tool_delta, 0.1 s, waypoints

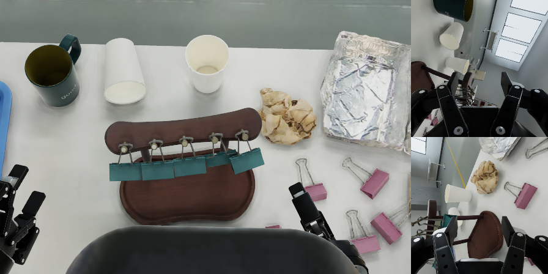R 154 1030 278, -26 46 85, 40 85 -34, 67. L -255 937 278, 33 22 92, -15 -95 29, 67. Camera 1149, 0 94 35, 100 0 0

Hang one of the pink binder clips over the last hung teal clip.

R530526497488501496501 L500500500500500501501
